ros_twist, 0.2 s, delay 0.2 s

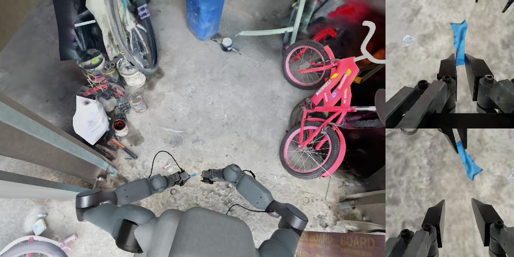R 310 53 88, -11 53 -84, 98 21 1, 32. L 298 132 81, 40 -48 -78, -79 -61 -3, 11. Camera 101 54 1454, 36 10 -93, 27 -96 0

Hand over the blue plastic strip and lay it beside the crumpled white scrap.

right_twist: {linear: {x: 0.000, y: 0.000, z: 0.000}, angular: {x: 0.00, y: 0.00, z: 0.00}}
right_gripper: {position: 0.032}
left_twist: {linear: {x: 0.009, y: 0.103, z: -0.025}, angular: {x: -0.02, y: -0.04, z: 0.71}}
left_gripper: {position: 0.000}
